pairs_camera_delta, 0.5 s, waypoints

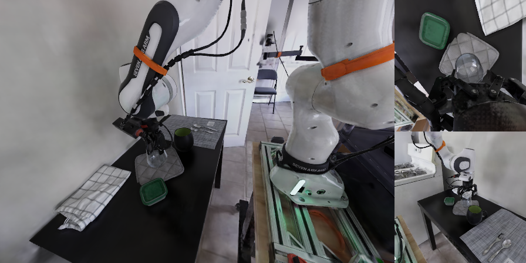R -187 82 607, 4 84 54, -78 -31 54, 87. Camera 481, -4 -84 -54

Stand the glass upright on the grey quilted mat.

position x=+1 y=-60 z=-41 rotation rx=-0.2 ry=+0.1 rz=-0.2
